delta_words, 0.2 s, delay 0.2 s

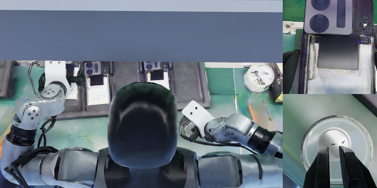R 159 1002 257, -27 92 27, 71 0 70, 9. L -207 882 384, 1 67 74, 100 0 -2, 77. Camera 1044, 0 94 34, 100 0 0

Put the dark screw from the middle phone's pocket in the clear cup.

R right 11 up 53 near 13 tipaway 0 open 5 L right 0 tipaway 0 close 10
